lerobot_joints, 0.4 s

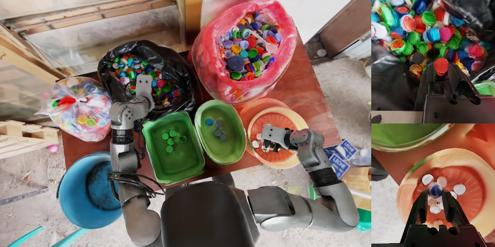R joints 28 -63 -26 -21 6 27 72, 120 -308 65, 11 24 -96, 81 -58 -5, 23. L joints -75 28 -19 29 -69 80 27, 392 79 100, 45 -23 -86, -33 -94 7, 23. Camera 160 7 724, 16 -4 -99, -25 -97 0
{"right_j1.pos": 28.5, "right_j2.pos": -63.2, "right_j3.pos": -26.2, "right_j4.pos": -21.2, "right_j5.pos": 5.7, "right_j6.pos": 27.0, "right_j7.pos": 71.6, "right_grip.pos": 29, "left_j1.pos": -74.8, "left_j2.pos": 28.3, "left_j3.pos": -18.8, "left_j4.pos": 29.4, "left_j5.pos": -68.9, "left_j6.pos": 80.5, "left_j7.pos": 27.2, "left_grip.pos": 28}

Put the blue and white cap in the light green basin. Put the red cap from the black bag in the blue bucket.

{"right_j1.pos": 11.6, "right_j2.pos": -72.8, "right_j3.pos": -22.2, "right_j4.pos": -41.5, "right_j5.pos": 23.6, "right_j6.pos": 50.5, "right_j7.pos": 69.2, "right_grip.pos": 20, "left_j1.pos": -83.8, "left_j2.pos": 62.4, "left_j3.pos": -35.5, "left_j4.pos": 12.3, "left_j5.pos": -66.7, "left_j6.pos": 87.4, "left_j7.pos": -24.7, "left_grip.pos": 16}
